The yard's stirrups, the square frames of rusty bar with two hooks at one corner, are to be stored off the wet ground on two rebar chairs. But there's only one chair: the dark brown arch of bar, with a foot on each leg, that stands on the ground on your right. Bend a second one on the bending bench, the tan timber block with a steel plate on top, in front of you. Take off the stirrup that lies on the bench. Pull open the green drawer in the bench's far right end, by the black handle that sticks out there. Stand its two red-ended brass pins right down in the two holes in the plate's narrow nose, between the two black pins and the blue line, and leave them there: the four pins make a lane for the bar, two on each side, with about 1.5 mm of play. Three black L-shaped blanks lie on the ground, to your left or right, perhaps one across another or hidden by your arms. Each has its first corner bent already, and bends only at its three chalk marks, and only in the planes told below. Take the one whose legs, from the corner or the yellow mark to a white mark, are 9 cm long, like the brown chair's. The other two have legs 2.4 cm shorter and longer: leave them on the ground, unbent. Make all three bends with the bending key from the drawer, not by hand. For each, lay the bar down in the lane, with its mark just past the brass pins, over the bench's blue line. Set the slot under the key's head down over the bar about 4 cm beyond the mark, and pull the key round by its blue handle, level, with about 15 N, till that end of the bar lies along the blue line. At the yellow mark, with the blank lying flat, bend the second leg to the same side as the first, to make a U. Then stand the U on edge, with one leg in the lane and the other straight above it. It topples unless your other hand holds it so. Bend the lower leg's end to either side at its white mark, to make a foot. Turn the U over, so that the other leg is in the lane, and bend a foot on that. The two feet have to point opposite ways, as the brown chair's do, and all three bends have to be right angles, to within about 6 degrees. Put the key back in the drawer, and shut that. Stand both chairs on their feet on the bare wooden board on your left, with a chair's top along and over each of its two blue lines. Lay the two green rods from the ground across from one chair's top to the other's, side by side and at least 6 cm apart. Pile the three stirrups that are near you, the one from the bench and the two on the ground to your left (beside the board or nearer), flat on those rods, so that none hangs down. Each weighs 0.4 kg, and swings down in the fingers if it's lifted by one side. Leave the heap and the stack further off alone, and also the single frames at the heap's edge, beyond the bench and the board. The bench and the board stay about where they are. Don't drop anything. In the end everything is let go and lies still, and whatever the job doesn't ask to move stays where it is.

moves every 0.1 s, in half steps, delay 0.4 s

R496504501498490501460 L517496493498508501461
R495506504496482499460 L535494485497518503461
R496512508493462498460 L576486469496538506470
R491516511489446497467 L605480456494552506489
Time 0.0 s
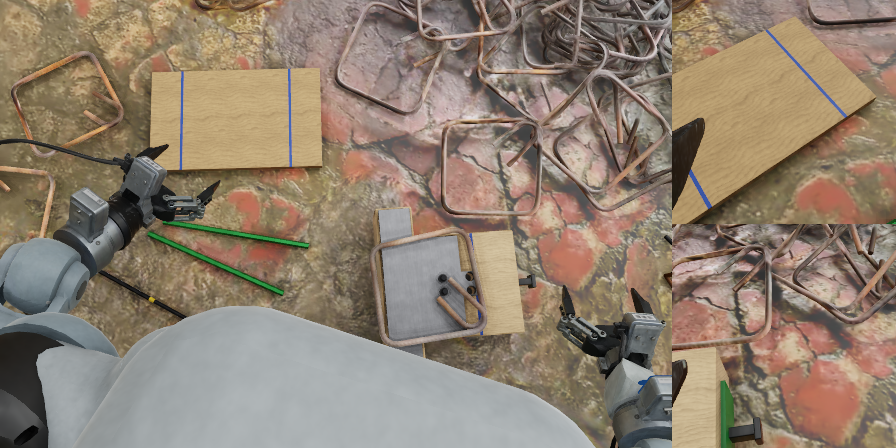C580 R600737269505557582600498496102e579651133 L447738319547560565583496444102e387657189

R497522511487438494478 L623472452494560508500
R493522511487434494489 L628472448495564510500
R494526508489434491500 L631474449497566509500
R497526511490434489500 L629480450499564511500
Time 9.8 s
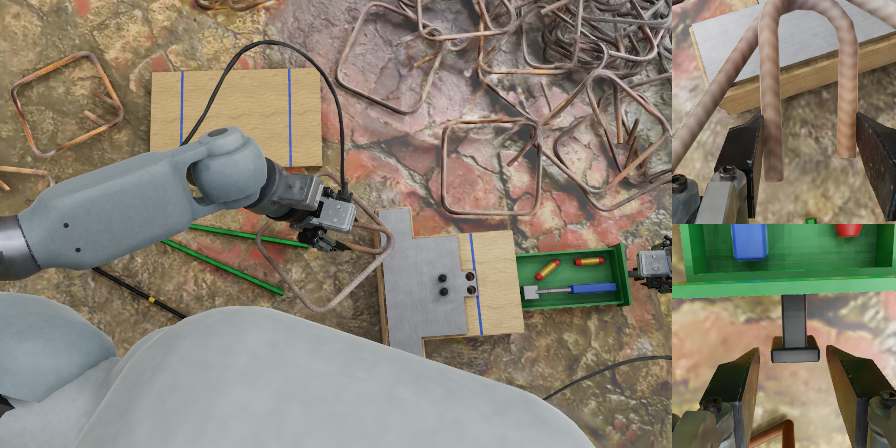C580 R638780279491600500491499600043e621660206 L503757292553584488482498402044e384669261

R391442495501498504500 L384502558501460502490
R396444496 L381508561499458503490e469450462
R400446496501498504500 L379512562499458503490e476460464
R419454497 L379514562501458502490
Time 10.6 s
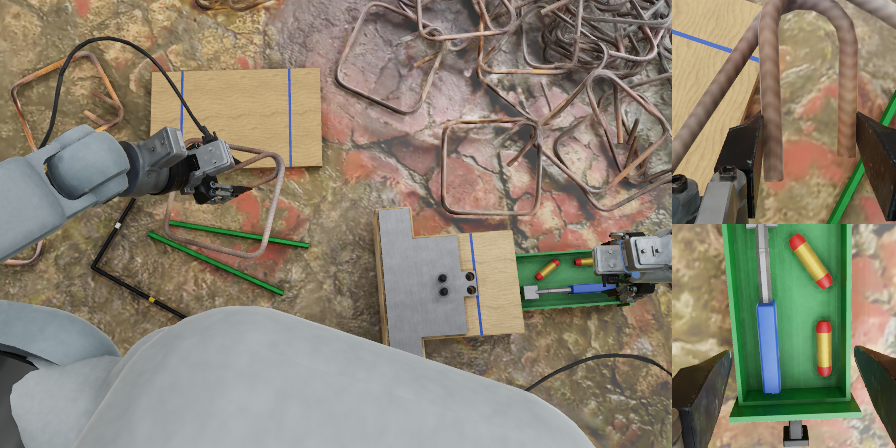C580 R606757278488599500491499600063e625651195 L459757319551584520541497409044e366647246

R497496499 L379524562501458502490
R504498499 L378526565501458502490
R504498499 L376526565501458502490e516540478
R502498499 L378528565501458502490e522548483
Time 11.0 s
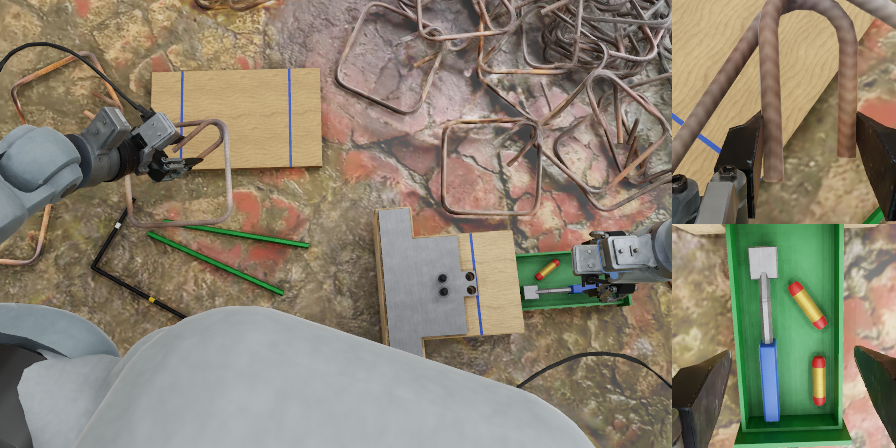C580 R600754277487599500491499600063e626650195 L439760330543584532563497422044e365645242

R502498499e507486502 L379528568500458500490
Re508484504 L379528568500458500490
R503498501 L375528570501456502490
L377530567501456502490
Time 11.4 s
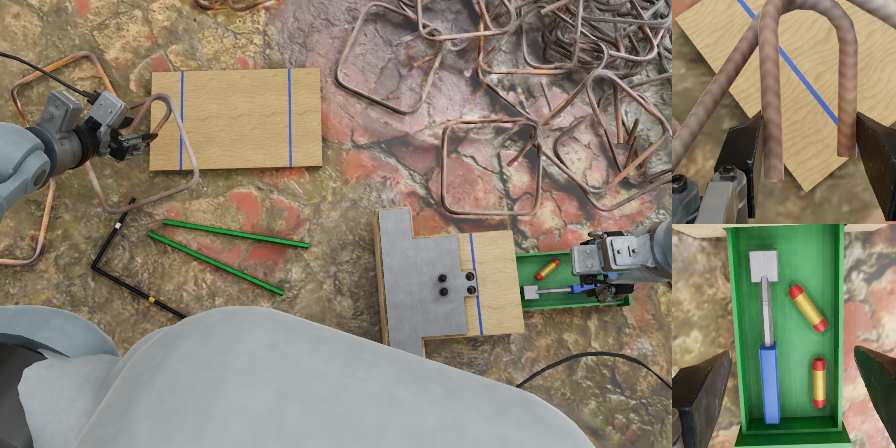C580 R599754277487599500491499600063e626650195 L413766344530585544585497447044e368651238

L379530566501458502490
L379530566501458502490
L378530565501458502490
L386532558500460500490
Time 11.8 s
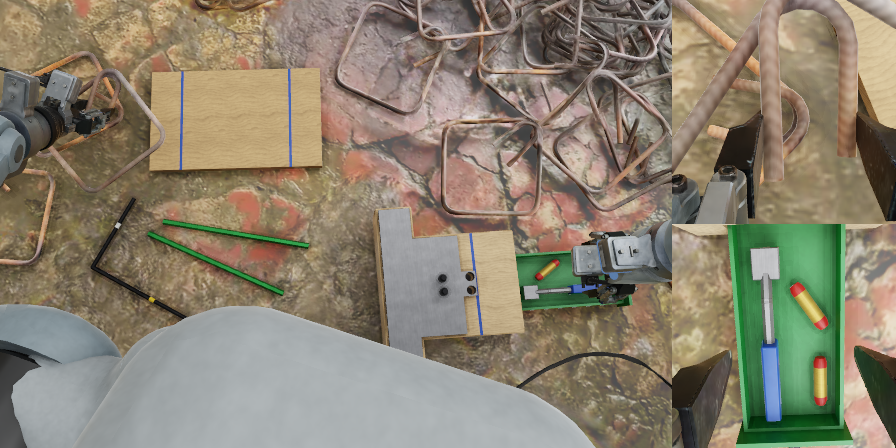C580 R600754277488599500491499600063e626648195 L390773357516585550597497475044e374661240

L394536551500464500490
L432548530500478500490
L466556513501490502490
Re505488503 L487548500
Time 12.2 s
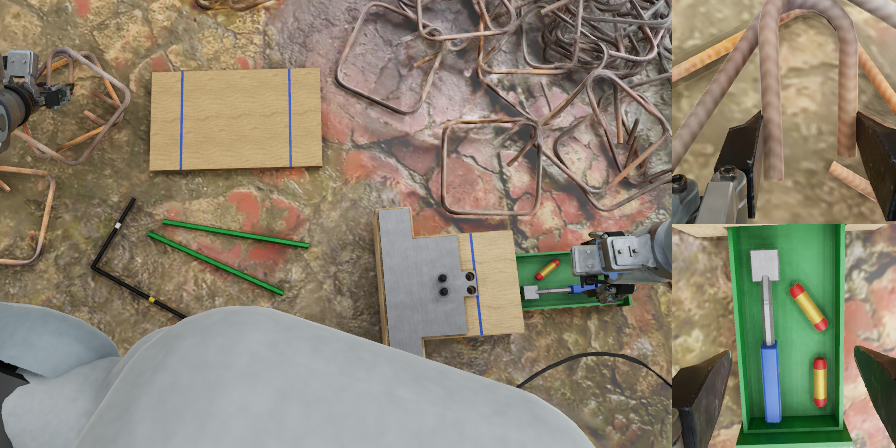C580 R600754277487599500491499600063e626648195 L367779370501585553600497503044e381670250

Re505488503 L491530497
L490512501
L494508500
L496504501
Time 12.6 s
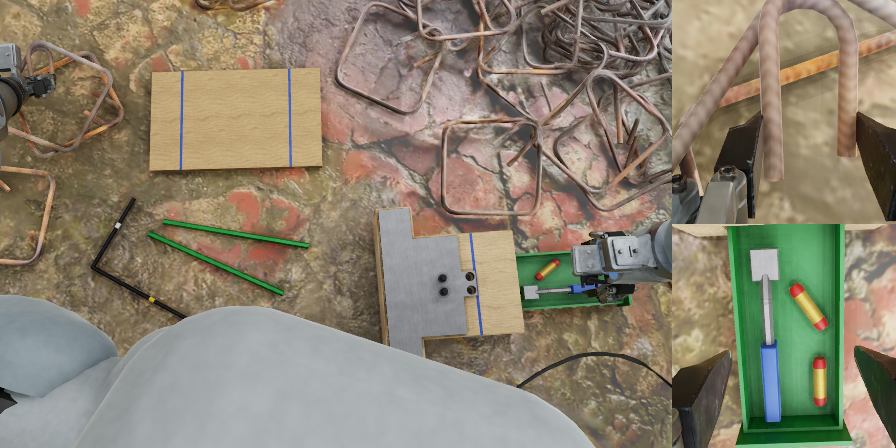C580 R599754277487599500491499600063e627648195 L359789374496585552599497513044e388675260

hold
hold
hold
hold
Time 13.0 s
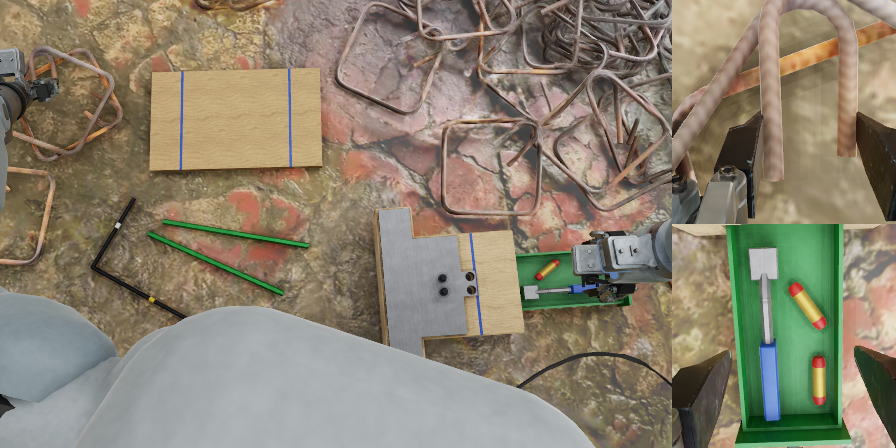C580 R600754277488599500491499600063e627647196 L358791374496585553599497513044e391676263

hold
hold
R509514503504500492460 L499500498500500500521
R515530508508500485460 L499500498500500500521
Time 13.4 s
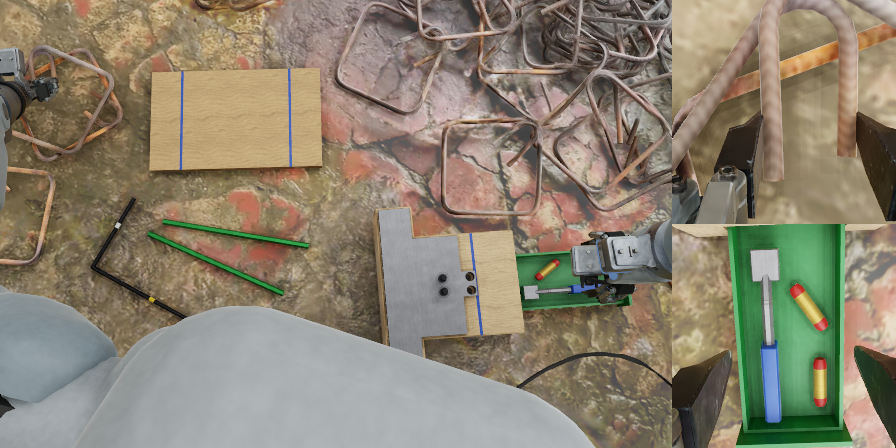C580 R599754277487599500491499600063e627647196 L358790375495585553599497513044e391676263

R525568511513500469469 L499500498500500500519
R531596517516502453488 L499500498500500500507
R525608511516502453500
R527608512517502455500
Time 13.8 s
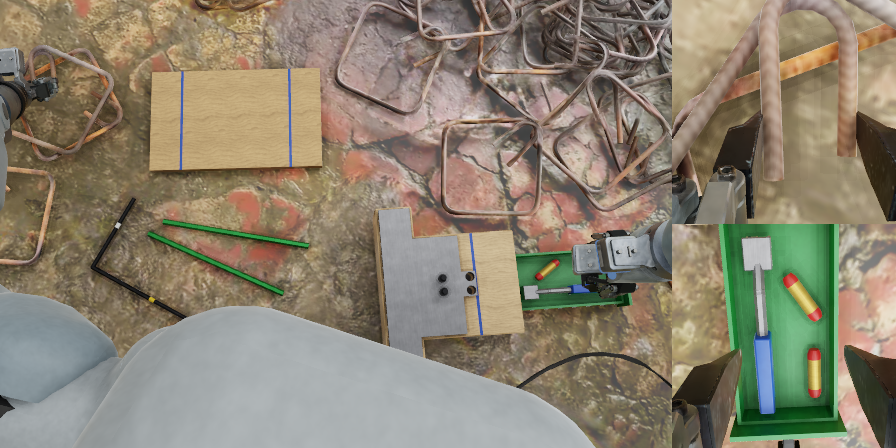C580 R602755278492600503491497600044e627648196 L358790375495585553599497513052e391676263

R528590503509502470500 L500484500
R518574498501502485500e459558505 L500470500
R527550504499502492500e467544496 L502444499500500500490
R515546500 L505428496500500500490
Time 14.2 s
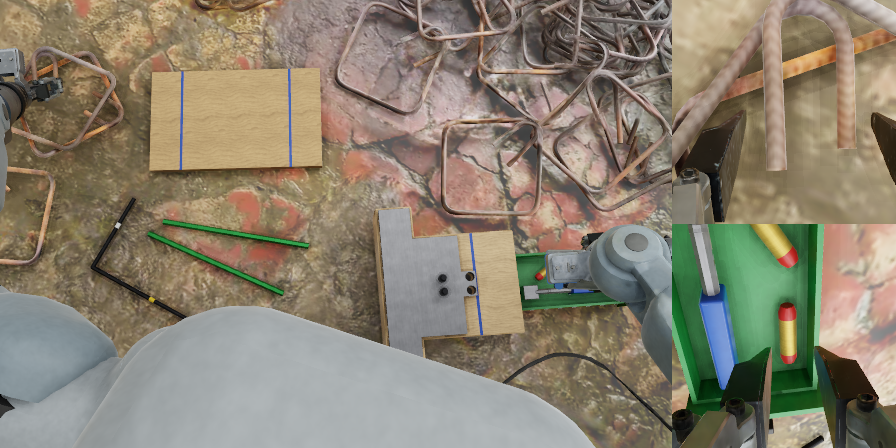C580 R611775284529594518489484598023e621659199 L358791374496585553599497513064e390675262

R513528500 L510428493502502499493
R508516498 L517440486
R499510498 L515462482
R497508499e490512489 L513474489
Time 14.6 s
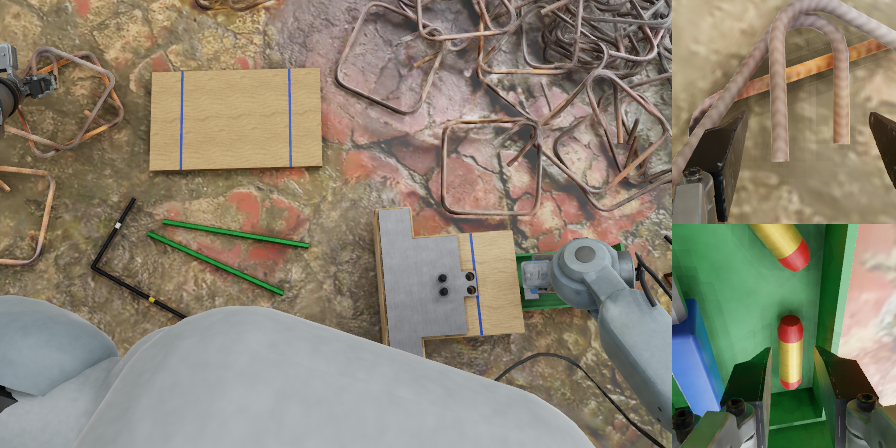C580 R614786285535592519489484598023e615668201 L357781373495585552599498514057e385673256

R497506499501500502477e490510489 L507488496e486484494
R497504497501500502477 L504496499e490486501
R499502496500500500486
R499502496498500501487 L503504497
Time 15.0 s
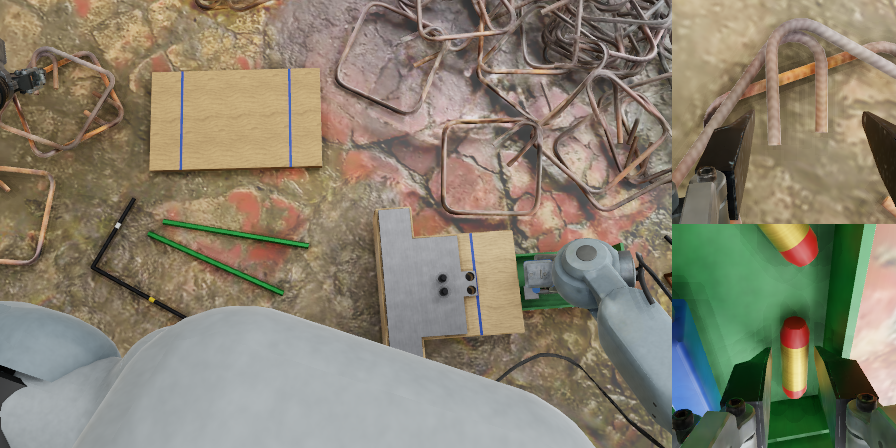C580 R615788286536591519489484598023e613670201 L359772371495585553599497513055e380669249

R499502496498500501487
hold
hold
hold
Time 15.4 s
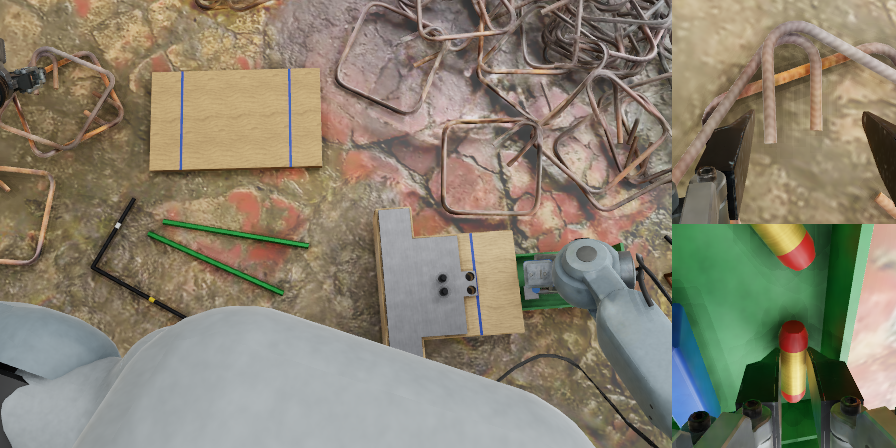C580 R615789286535592519489484598014e613671201 L360772371496585553599497513055e378667248

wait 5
L504496505501504502500e499498503
L519484519502514508500e494490508
L544466538504528513500e487478517
L573450556508542518500e481466525
L599444559511556522500e476458531
L624450544510568526500e474448531
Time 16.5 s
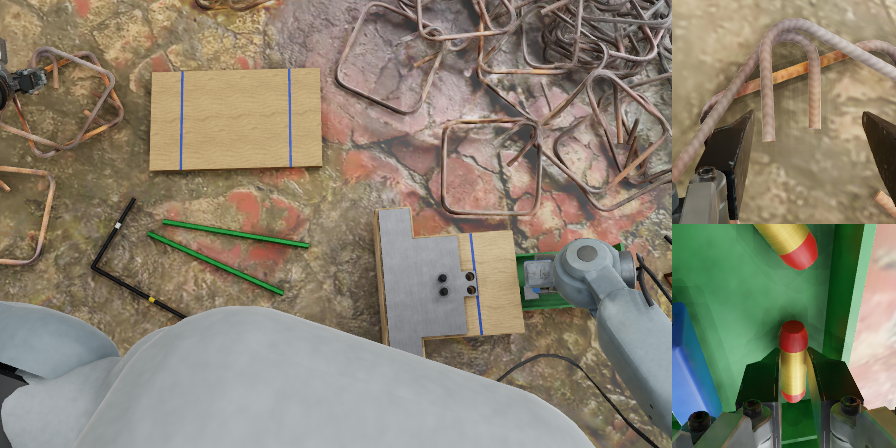C580 R615789286535592519489484598014e613671201 L361772371496585553600499509055e378666249

L643458521507576527500e473440534
L658470487502582527500e471430534
L657484445500586525500e472422532
L646504398493590525500e473418528
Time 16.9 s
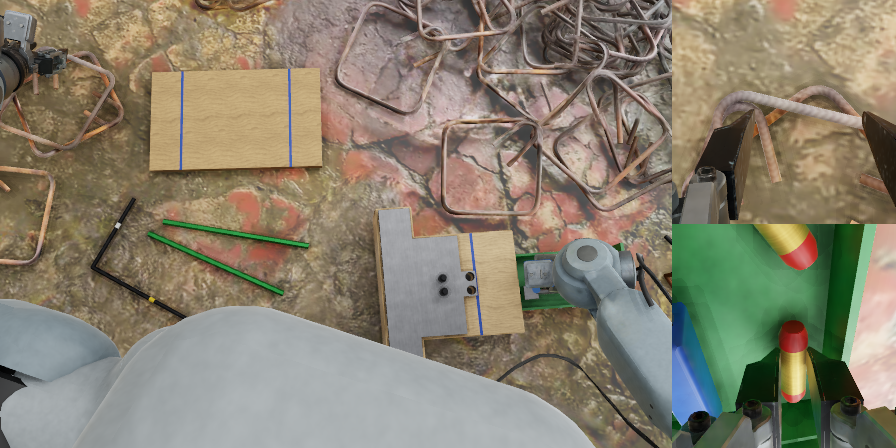C580 R615789286535592519489484598014e613671201 L379762381503581559595516473055e373658254

L627520352486590523500e476414524
L598526315481588521500e480412521
L565530284476582516500e484410516
L535524264471576514500e489414510
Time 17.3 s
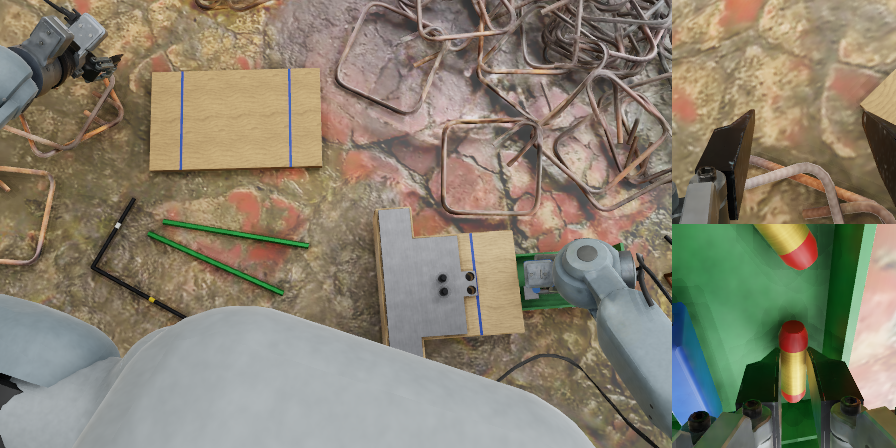C580 R615789286535592519489484598014e613671201 L409759370522583551558531425055e368643260

L506512257466568513500e491418505
L486498261465560509500e494422500
L475486279468550506500e497430497
L469476306472540505500e498440494
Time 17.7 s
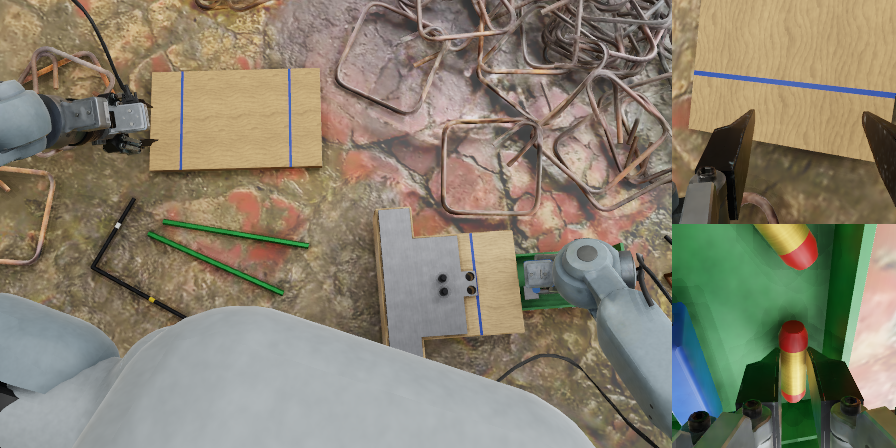C580 R615789286535592519489484598014e613671201 L423764334533591525508524403055e365628263

L471472339474532504500e500450494
L478476379480524502500e501466496
L487484433490514501500e501480496
L494492475e499490498
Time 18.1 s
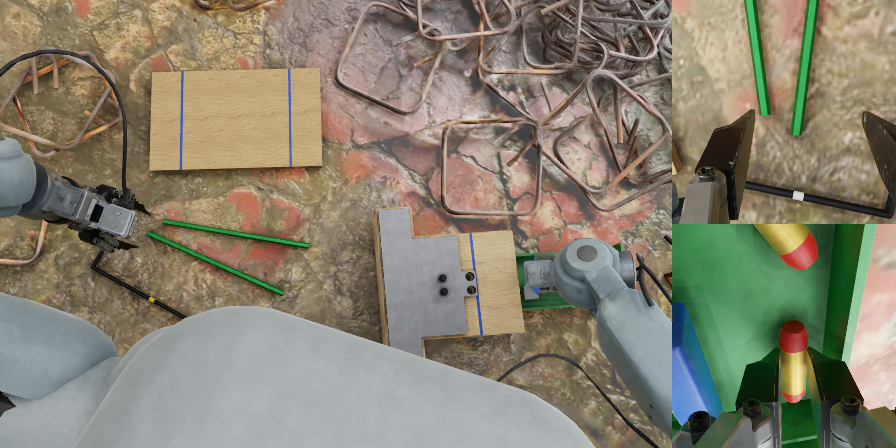C580 R615789286535592519489484598014e613671201 L419763287530595491468501405055e364613263

L497496499
L497498503
L494500502
L496500501
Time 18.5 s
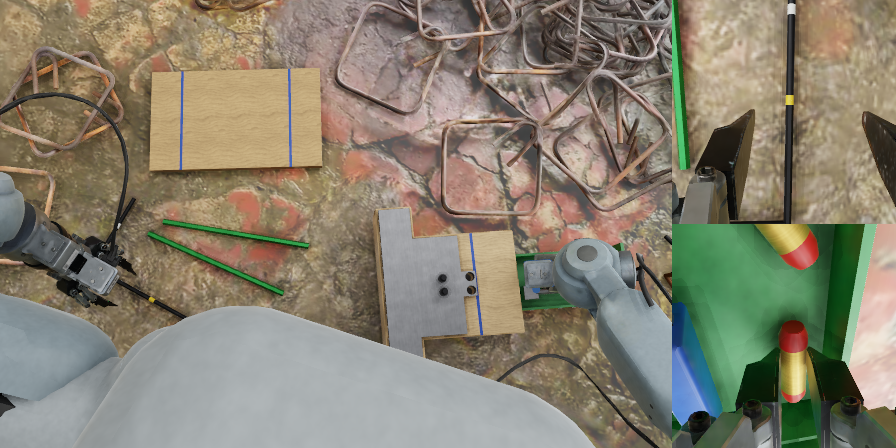C580 R615789286535592519489484598014e613671201 L415759266527593476454490412055e364607263

L496500501
L497500503
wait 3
R492486496 L494516502500500500464
R485470492 L490532503500500500464
R471434488504502505490 L487568504500498500474
R458408486507504510490 L478596505500498500492
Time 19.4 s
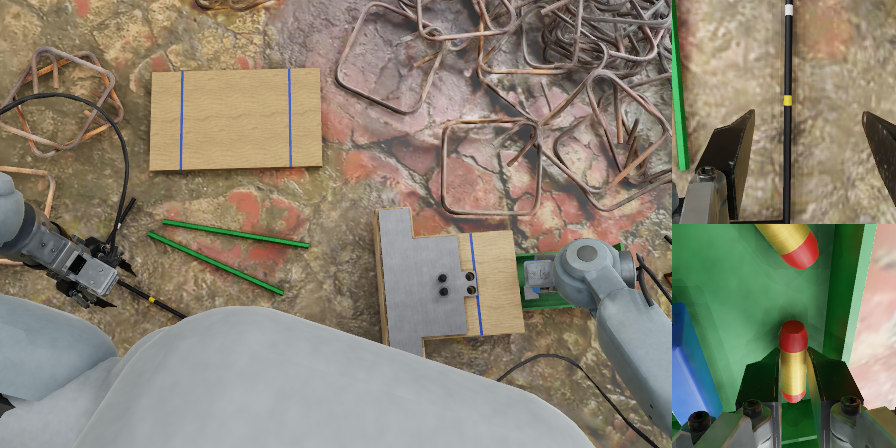C580 R615789286535592519489484598014e613670200 L415759266526593476454490412055e364608263

R445404484516512529490e524452425 L472610505
R434414484521520546490e518446406 L467610509
R438424478525526557490 L475590506
R439428480528530560490 L482570504
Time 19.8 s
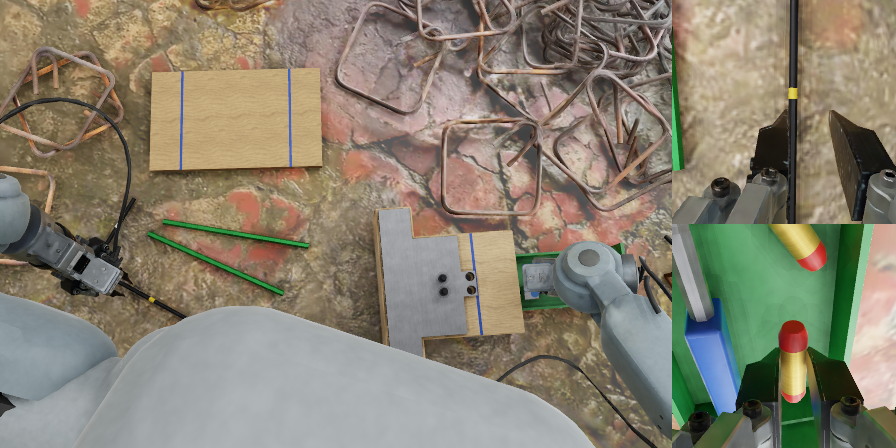C580 R610778281532593518492484598014e616665194 L413771267527593476454490412021e364617264

R440440477528532562490 L490550501
R438448478527530563490 L496538499
R437460480525530564490 L497524499
R435470487525532564490 L499516498
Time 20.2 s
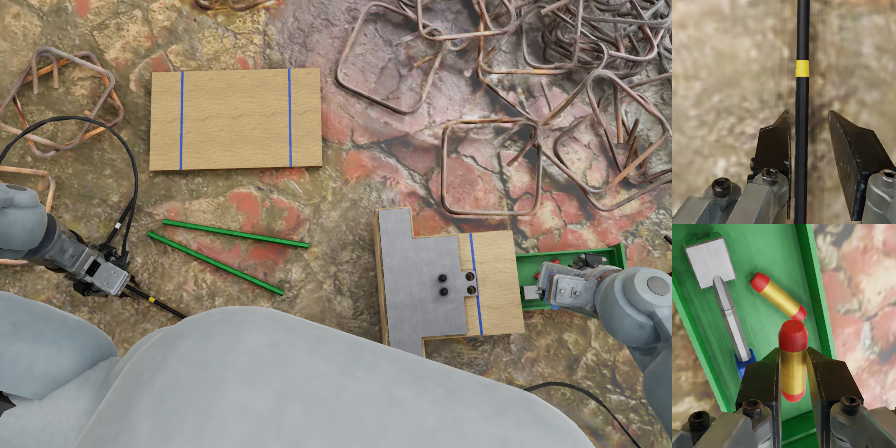C580 R596764277497595531520470593014e620653178 L409789268526593476454490412021e366633265

R429488494525532564490e458532446 L501508497
R423498502525534565490e434572446 L501504497
R420508507523534564490 L501504497500500500479
R423514510522532562490 L501504497500500500479
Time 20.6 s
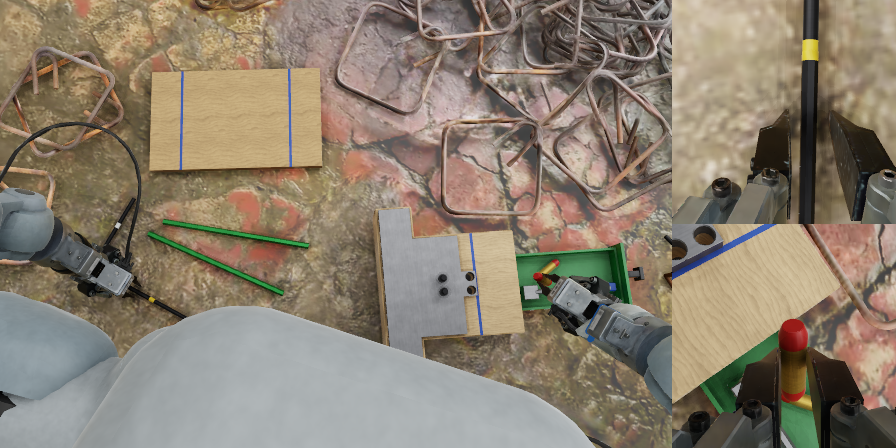C580 R581754274463577553555472579014e618644165 L408794269526594476455490411021e368638265

R444530510515520541490 L501504497498500501488
R471542509506510519490 L501502497499500498492
R494532513502504506490 L501502497500500500492
R497520509 L501502497500500500492
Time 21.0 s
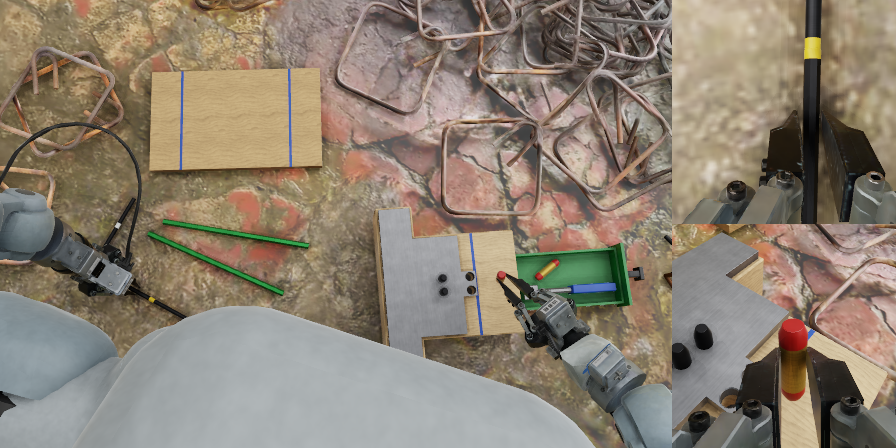C580 R564754274449543574580492560014e607656158 L408794269526594476455490411008e368639265

R502508508e485514500
R502502506e489508497
R504498505
hold
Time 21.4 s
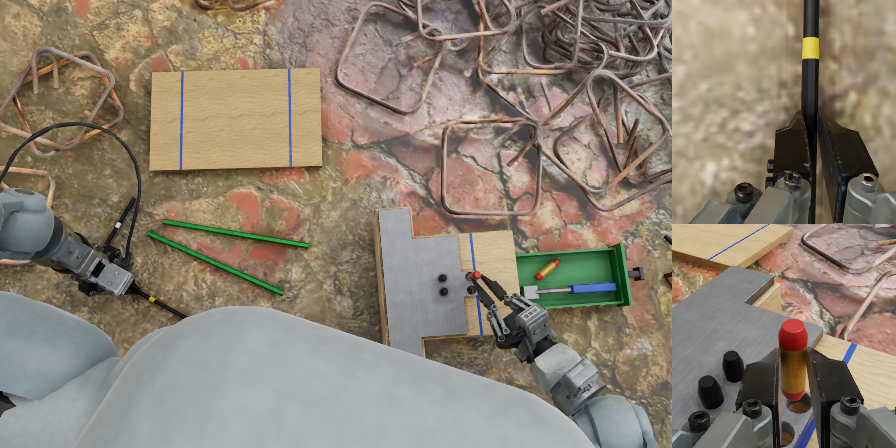C580 R560761275448537577583498556014e598666158 L408794269526593476455490412008e368639265

hold
R503498503
hold
hold
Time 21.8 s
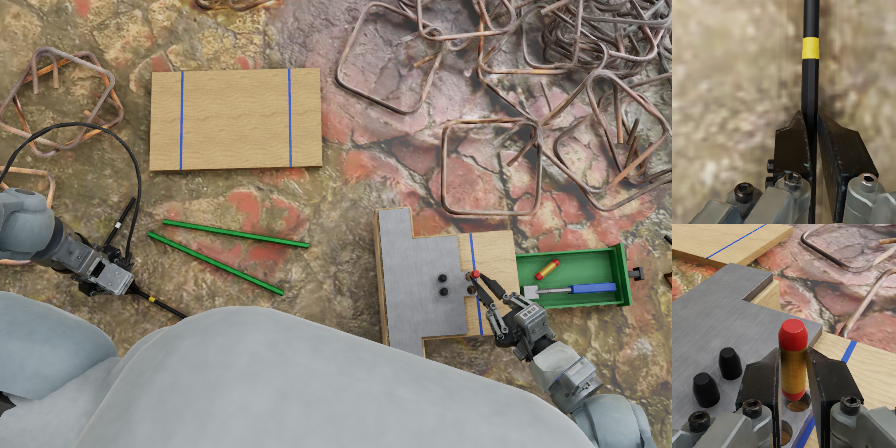C580 R560761276448537577583498556014e597668158 L408794269526593476455490412008e368639265

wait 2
R500506500
R500512500501500497490
R501510502
R499510503
R499512503
R496512499
R497512499e480514498
R498514501e479516499
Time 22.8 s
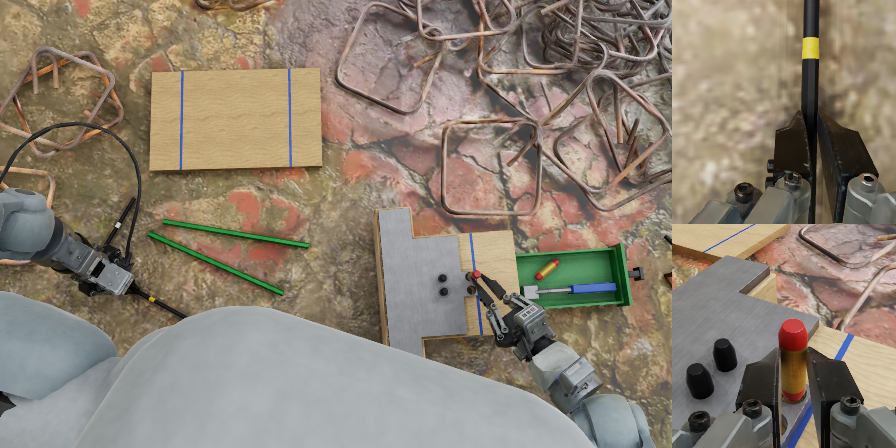C580 R560763276449537578583496556014e596669158 L408794269526593476455490412008e368639265

R500514500
R500512500
R500514500
R500512500
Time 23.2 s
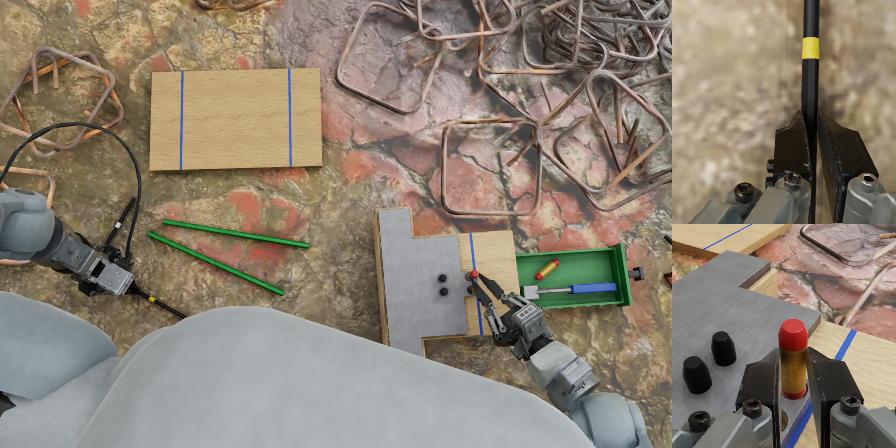C580 R560765276449537578583496556014e594671159 L408794269526593476455490412008e368639265

R500514500
R500514500
R500512500e483514499
R500508500e482512497
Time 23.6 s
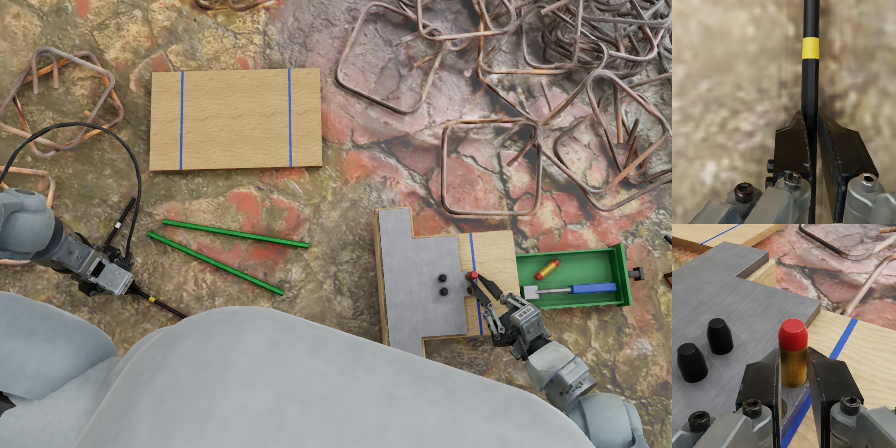C580 R560768276449537578583496556014e592673159 L408794269526593476455490412008e368639265

R500504500
hold
hold
hold
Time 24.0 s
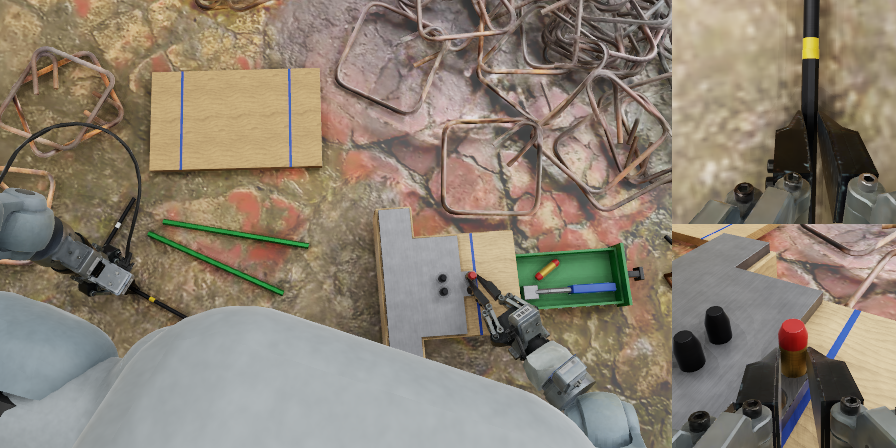C580 R560769276449537578582496556014e591674160 L408794269526593476455490412008e368639265

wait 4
R500500500500500500514
R500500500500500500512
R500500500500500500510
hold
hold
hold
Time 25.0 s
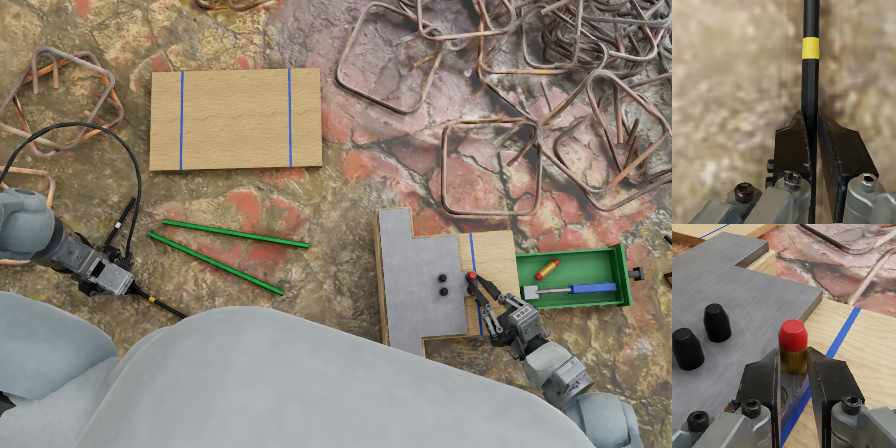C580 R560770276449537578583496556022e590675159 L408794269526593476455490412008e368639265

hold
R506488492
R512474484
R527460479498492488500
R537454478496484476500
R547456489495472459500
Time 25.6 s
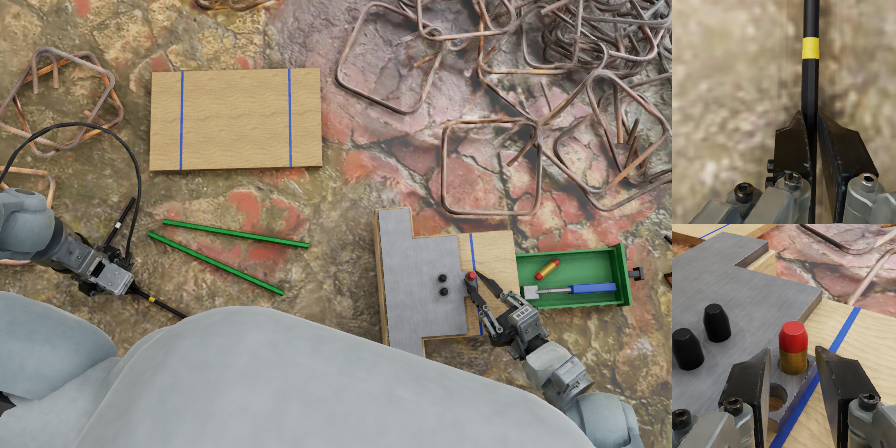C580 R560769275449537578583497556024e591673158 L408794269526593476455490412008e368639265

R547466495494464447500
R550466505494460441500e566432515
R547468504494458441500e562436522
R544472507494456441500
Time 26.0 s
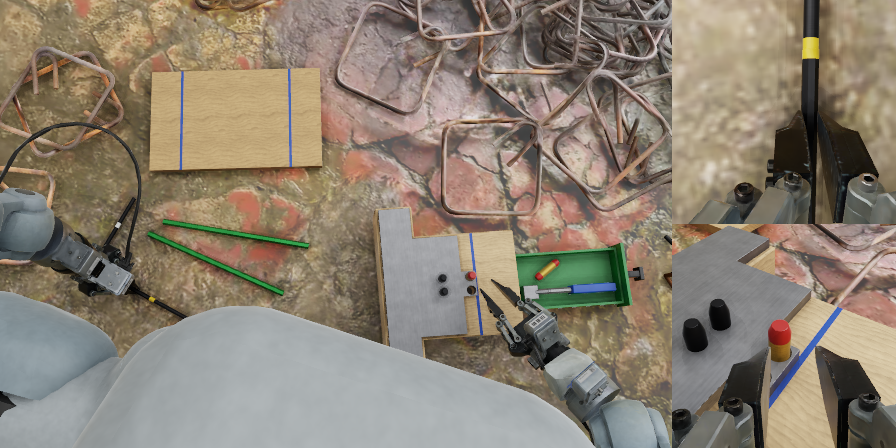C580 R567763270448549570575486565024e599663156 L408794269526593476455490412008e368639265

R542480507493456439500
R535488512494458441500
R528496510492458442500
R523508512491456440500
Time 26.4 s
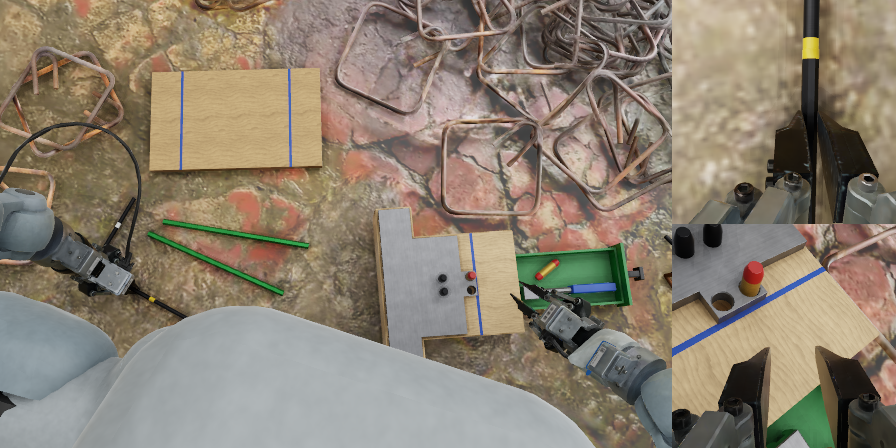C580 R579759270457574552541465584024e612651160 L408794269526593476455490412008e368639265

R518516515492456442500
R507530517492458444500
R505540515492458442500
R496544514491462446500
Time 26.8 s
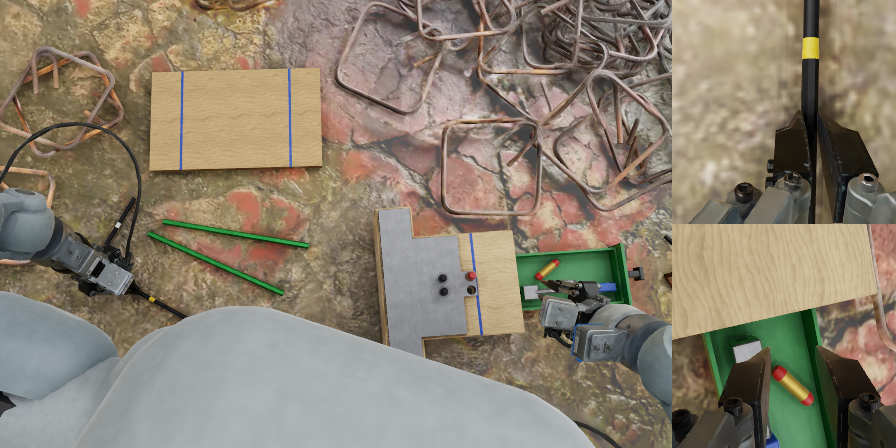C580 R587759271483592536495463593024e617649168 L408794269526593476455490412008e368639265

R496548514492464448500
R501542510492470456500
R497538505493474465500
R504524505495482477500
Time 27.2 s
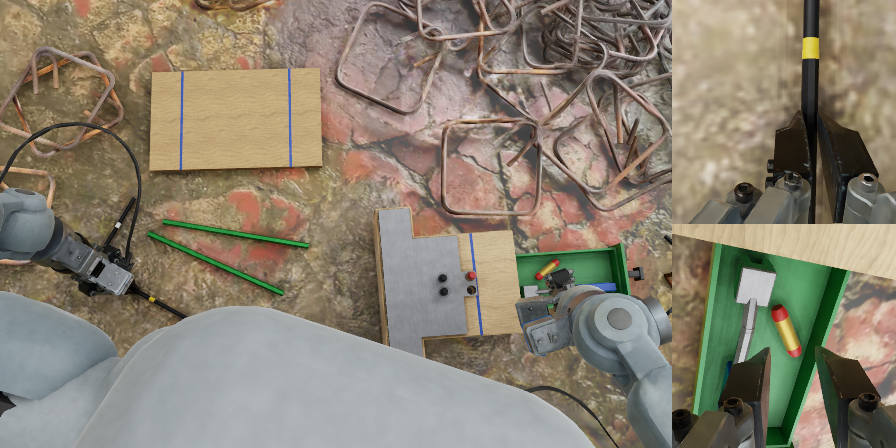C580 R589767274514595529455479587024e615661177 L408794269526593476455490412008e368639265

R498518501496490487500
R505506503499496492500
hold
hold
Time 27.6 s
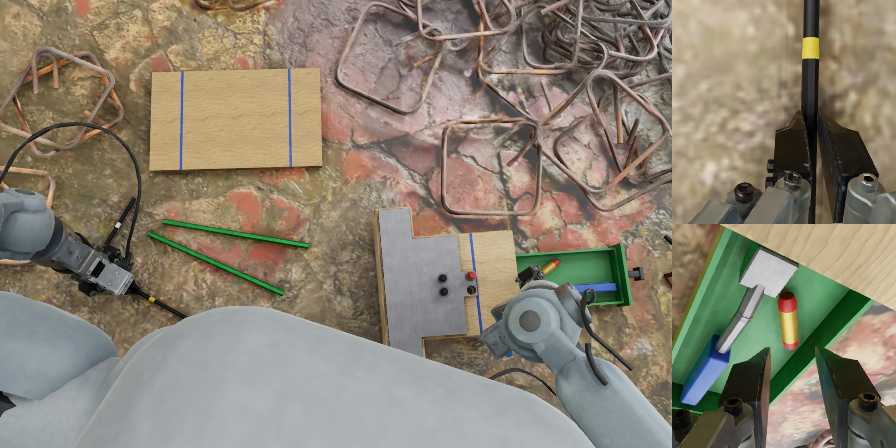C580 R589774275532590530438496578024e610670183 L408794269526593476455490412008e368639265

hold
hold
hold
hold
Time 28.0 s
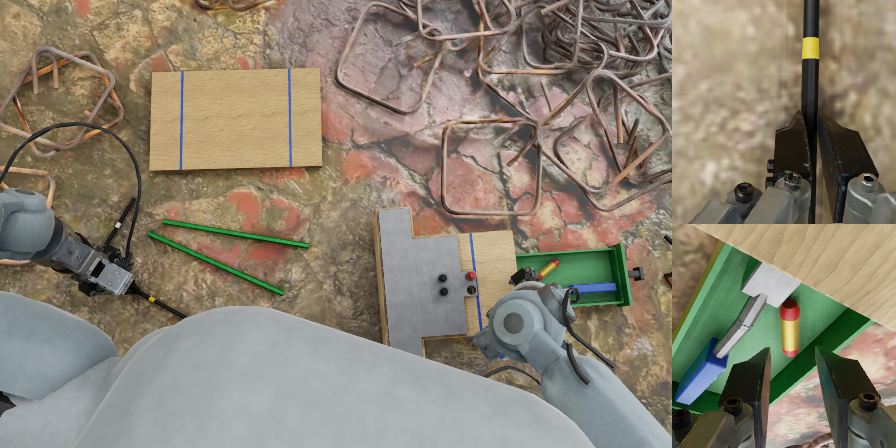C580 R589775275535589530436500576024e608673185 L408794269526593476455490412008e368639265

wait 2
R508516506
R514530512
R519544515
R522552516
R521550512
R520544510
R513530506
R508518504
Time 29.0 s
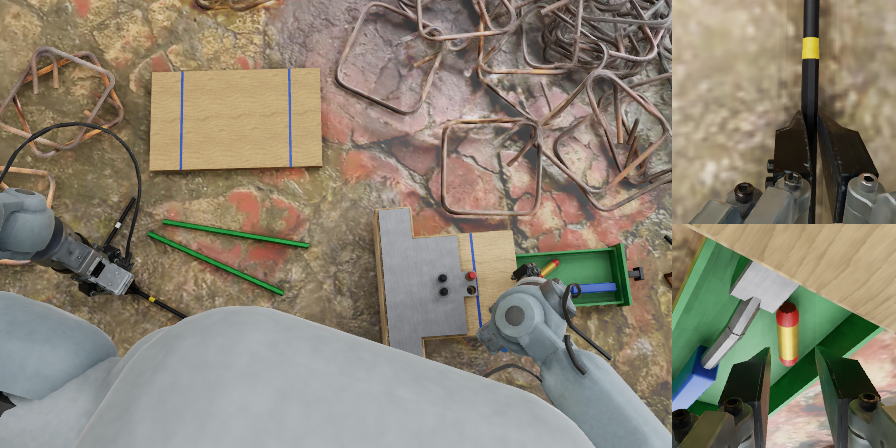C580 R592783279535589531435499576024e607675187 L408794269526593476455490412008e368639265

R501508502
R500506500
R498504501498500501476
R497502499498500501476
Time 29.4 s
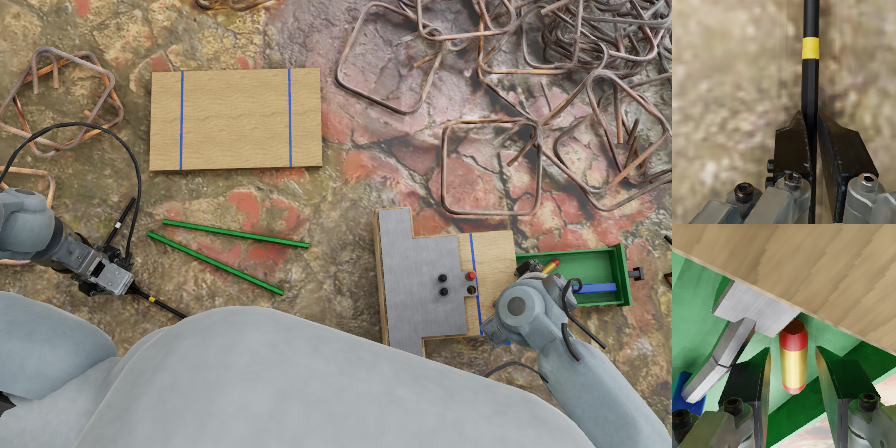C580 R595789280535588530436500577024e605677189 L408794269526593476455490412008e368639265

R496500501501500502485
R496500499501500502487
R497500499500500500487
R501500497500500500487
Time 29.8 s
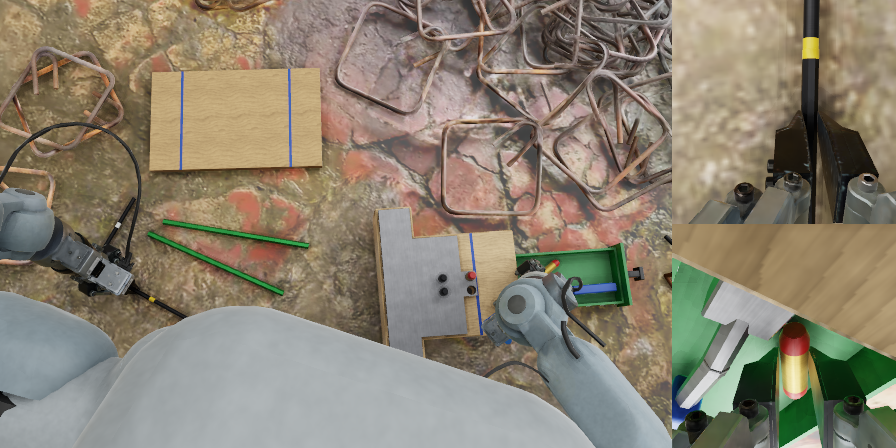C580 R596789280536589529436500577014e604678190 L408794269526593476455490412008e368639265

R499502498
hold
hold
hold
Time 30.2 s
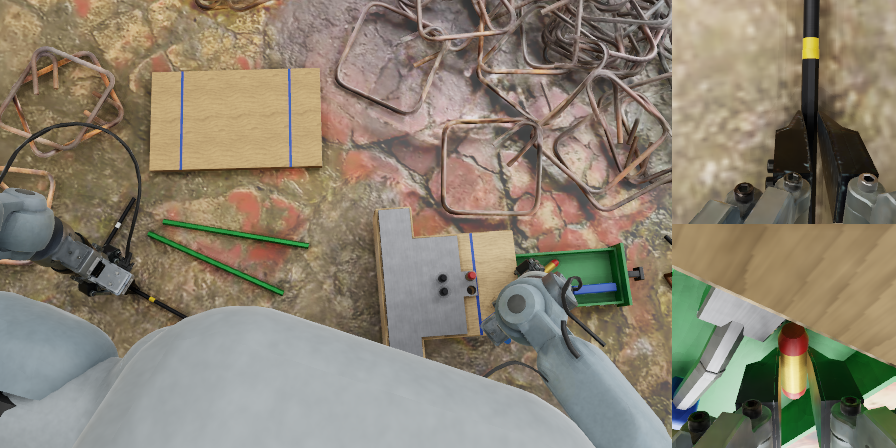C580 R595789280535589530436500577014e604678190 L408794269526593476455490412008e368639265

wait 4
R494484494
R486468490
R474436485502504506490
R467410481504510513490
R470410485508522531490
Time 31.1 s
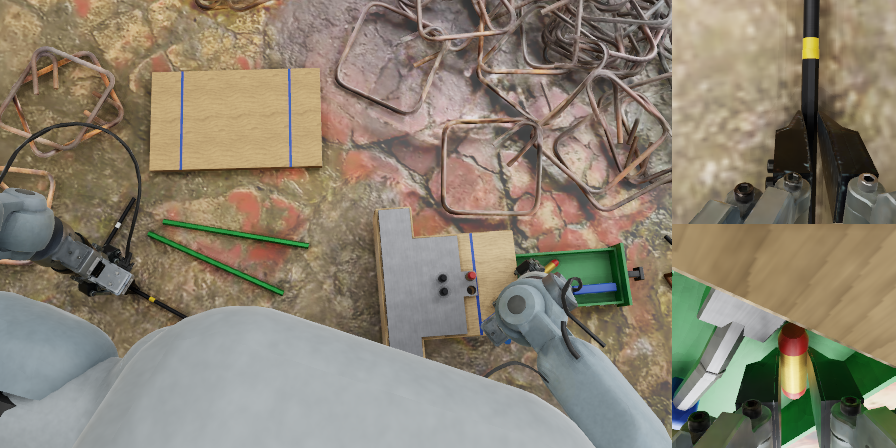C580 R595789280535589530436500577014e605677189 L408794269526593476455490412008e368639265

R474420492510534545490
R491426499511542553490
R492432501512544557490
R500440500513546559490
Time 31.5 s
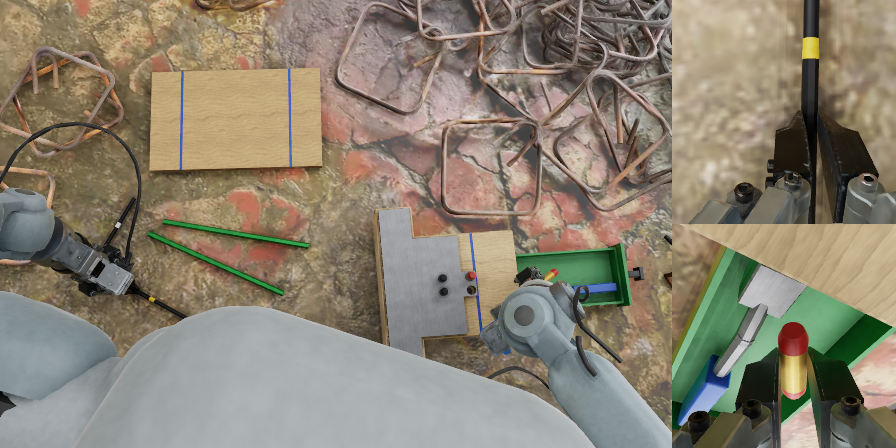C580 R589776274526593527443492582014e610670182 L408794269526593476455490412008e368639265

R495446497511548561490
R492456494511548560490
R486466494511548560490
R470478491509548560490
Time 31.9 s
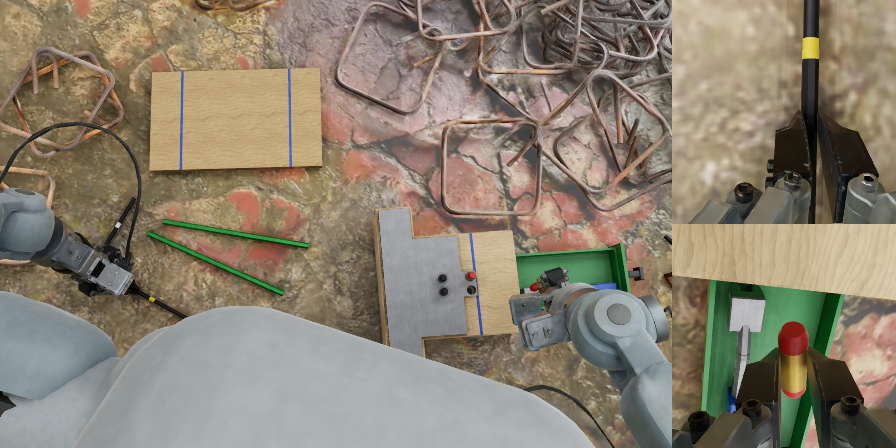C580 R585763273494595531481469593014e615657172 L408794269526593476455490412008e368639265

R463484491509548560490
R445494492508548565490
R439502492508548565490e423552445
R436508496509548560490e412562448
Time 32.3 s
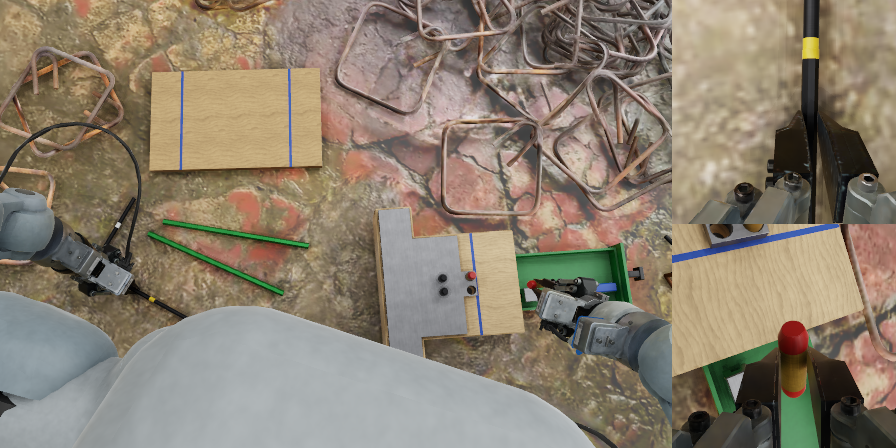C580 R580755272465582545530464588014e614649162 L408794269526593476455490412008e368639265

R433512494509546560490
R449524499505532541490
R466542498500516521490
R487528511502506508490
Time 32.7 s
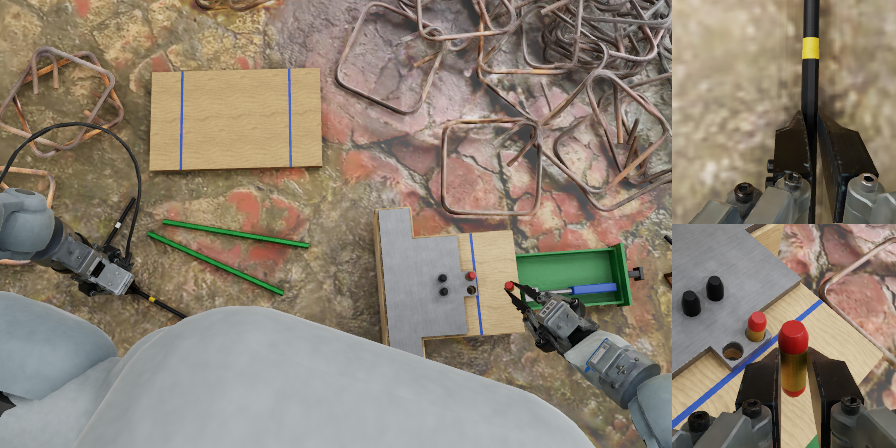C580 R570754271451561562567480572014e604654153 L408794269526593476455490412008e368639265

R495520510
R499508509
R497500505
R497496505
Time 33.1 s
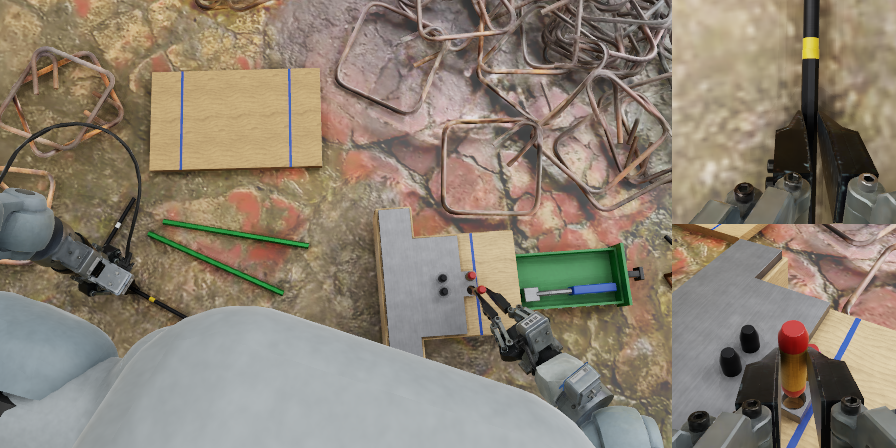C580 R560760269451547574583498556014e592664149 L408794269526593476455490412008e368639265

R500496506
R499496504
R499496504
R499496504
